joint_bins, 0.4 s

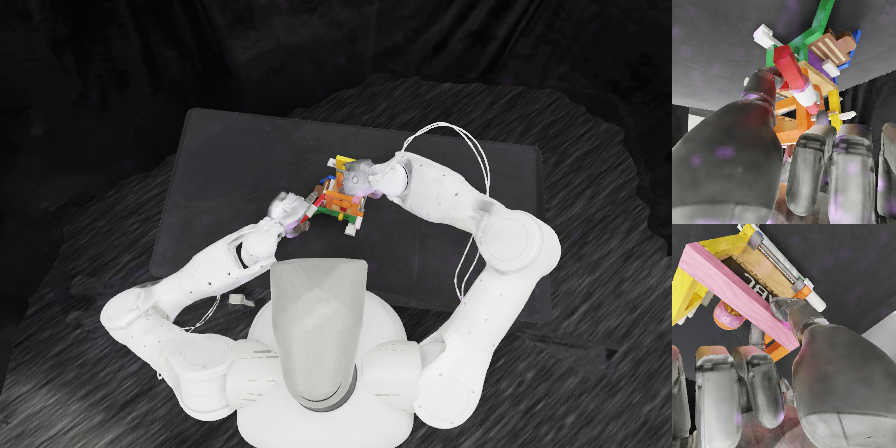R joints 122 -29 -49 94 -113 -13 21, 474 -77 221, 32 -9 -94, -27 -96 0, 17, tips -42 -83 196, -41 -107 197, -24 -78 98, -3 -82 92, 18 -87 80. L joints 41 -56 30 126 -121 21 -30, 417 66 194, 34 -20 -92, 90 -20 38, 56, tips -51 61 200, -50 127 200, -25 75 101, -5 78 96, 15 80 86. Camera 42 -27 1288, 30 1 -96, 2 -100 -1

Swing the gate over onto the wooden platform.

128 128 128 128 128 128 128 0 128 128 128 128 128 128 128 128 128 128 128 128 128 128 128 119 124 145 119 125 128 146 159 128 128 128 128 128 128 128 128 128 128 128 128 128 128 128
